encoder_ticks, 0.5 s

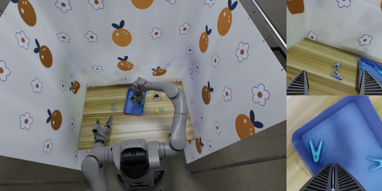R joints 33 -17 -127 -84 25 -11 59, 516 -42 40, 0 0 -100, 71 71 0, 4. L joints 142 -16 -10 -167 -17 32 -12, 345 253 153, 92 -3 -40, 11 -95 31, 119. Camera -146 -44 1385, 48 -3 -88, -8 -100 -1
2428,1853,602,1091,2335,1922,2723,4,3662,1863,1934,153,1856,2410,1909,119

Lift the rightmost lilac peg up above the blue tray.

2462,1841,613,1072,2347,1919,2744,0,3662,1863,1934,153,1856,2410,1909,119
